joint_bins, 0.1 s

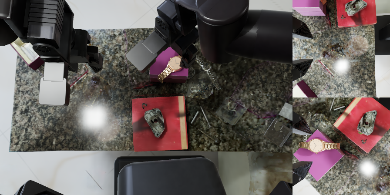R joints 52 -153 -69 -111 -34 30 74, 404 -36 160, 0 -1 -100, 73 68 -1, 57. L joints 36 131 52 -108 23 -45 -82, 356 186 216, 0 0 -100, 3 100 0, 43. Camera 152 8 886, 19 4 -98, 0 -100 -4

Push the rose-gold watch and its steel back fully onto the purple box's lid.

128 128 128 128 128 128 128 140 128 128 128 128 128 128 128 108
